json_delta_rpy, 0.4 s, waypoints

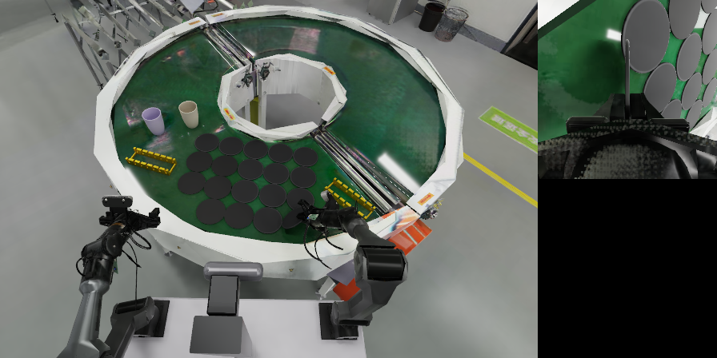R 321 -191 80, 39 55 -74, 42 61 67, 5. L 265 325 216, 81 1 -59, 0 100 1, 84. Camera -147 -47 1011, 56 -2 -83, 1 -100 3

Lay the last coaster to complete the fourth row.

{"right": {"position": {"x": 0.0, "y": 0.0, "z": -4.0}, "rotation": {"roll": 0.5, "pitch": 0.3, "yaw": 0.1}, "grip": 0.23}, "left": {"position": {"x": 0.5, "y": -0.9, "z": -0.7}, "rotation": {"roll": -0.3, "pitch": 0.3, "yaw": -0.1}, "grip": 0.99}}
